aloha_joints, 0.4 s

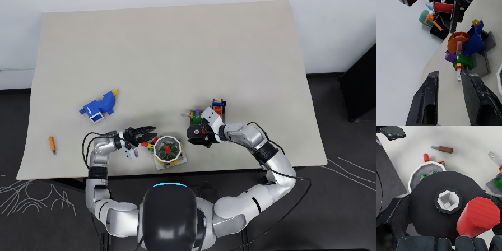R joints -58 -70 44 -11 91 54 23, 282 -61 158, 20 75 -63, 79 -51 -35, 70. L joints -19 42 -6 13 -11 -51 -61, 287 83 163, 30 -95 -9, -51 -8 -86, 22. Camera -10 -36 1051, 34 0 -94, -1 -100 -1
[-0.338, 0.725, -0.101, 0.233, -0.193, -0.888, -1.059, 0.26, -1.005, -1.217, 0.766, -0.201, 1.594, 0.934, 0.401, 0.84]

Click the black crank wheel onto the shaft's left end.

[-0.347, 0.702, -0.114, 0.221, -0.157, -0.869, -1.039, 0.26, -1.274, -0.850, 0.926, 0.144, 1.365, 1.014, 0.745, 0.69]
